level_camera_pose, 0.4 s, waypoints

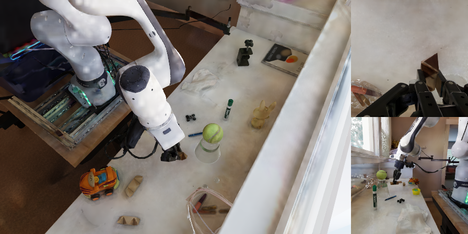R 6 674 325, 27 96 -6, 23 0 97, 20. Camera 745, 0 82 57, 100 0 0
R502669331527596494523500597020

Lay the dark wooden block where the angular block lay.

R502668339527596493523500597000
